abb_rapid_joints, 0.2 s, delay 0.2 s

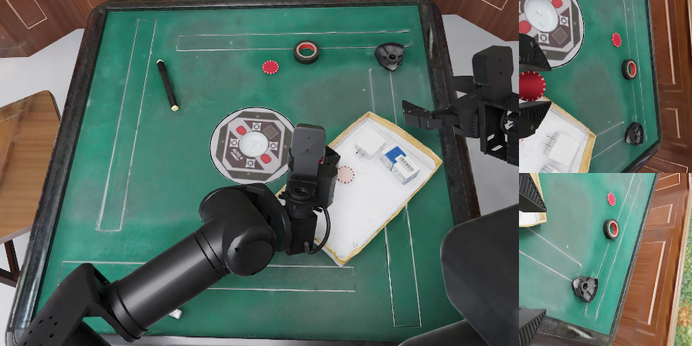R joints 3 -14 -9 -146 -33 83 -11, 477 -231 118, 80 13 -59, 16 -99 0, 108. L joints -51 51 -74 -130 89 30 56, 438 10 90, 67 -34 -65, -47 -88 -2, 38. Camera 75 197 848, 43 -9 -90, -31 -95 -6
T_ROB_R: MoveAbsJ [3.2,-13.6,-9.3,-146.0,-32.9,82.8,-10.7], vmax, fine, tool0;
T_ROB_R: g_MoveTo 107.8;
T_ROB_L: MoveAbsJ [-51.2,50.6,-73.6,-129.7,89.2,29.6,56.3], vmax, fine, tool0;
T_ROB_L: g_MoveTo 37.5;

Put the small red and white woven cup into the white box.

T_ROB_L: MoveAbsJ [-50.0,54.2,-76.2,-137.9,92.4,28.5,60.3], vmax, fine, tool0;
T_ROB_L: g_MoveTo 0.0;
